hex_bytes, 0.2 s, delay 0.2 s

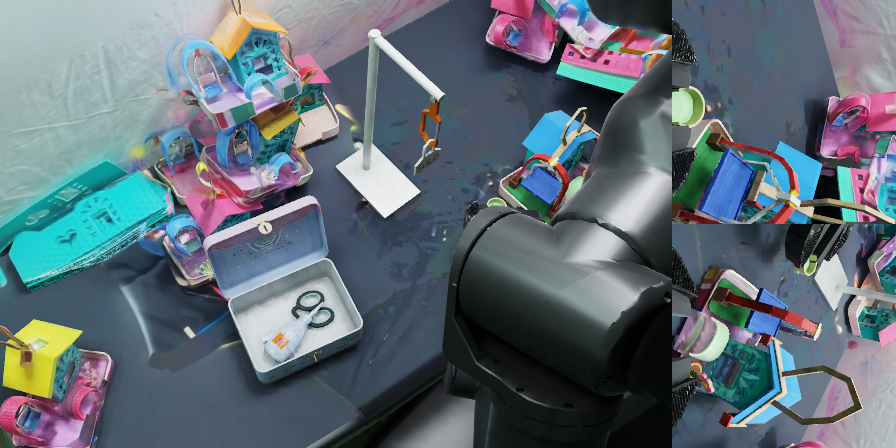R 460 987 559, -72 47 51, 43 -28 86, 30. L 250 1015 555, 11 43 90, 99 0 -12, 27. Camera 1084, 0 89 46, 100 0 0

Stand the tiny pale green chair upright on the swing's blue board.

800800800800800800A3F8328488046A87EB89DBCB
